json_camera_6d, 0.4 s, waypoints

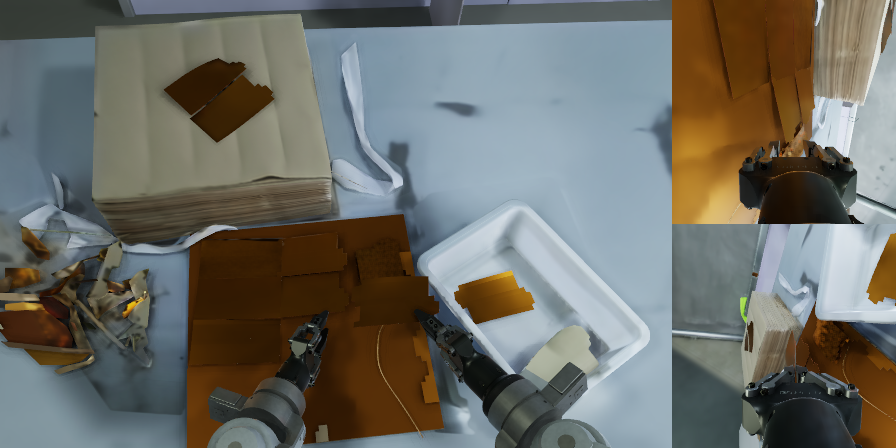R 127 136 905, -50 -48 72, 32 67 67, 4. L -20 167 1012, 32 -45 84, 2 -88 -47, 36. Camera 1027, 0 -50 -87
{"right": {"position": [0.127, 0.136, 0.905], "rotation": [0.803, -0.568, 0.182, 0.325, 0.672, 0.666], "gripper": 0.004}, "left": {"position": [-0.020, 0.167, 1.012], "rotation": [-0.948, -0.164, 0.272, 0.016, -0.880, -0.475], "gripper": 0.036}}

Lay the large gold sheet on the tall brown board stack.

{"right": {"position": [0.234, 0.095, 0.929], "rotation": [0.676, -0.686, 0.269, 0.389, 0.643, 0.660], "gripper": 0.000}, "left": {"position": [-0.005, 0.151, 1.055], "rotation": [-0.946, -0.170, 0.277, 0.019, -0.880, -0.475], "gripper": 0.036}}
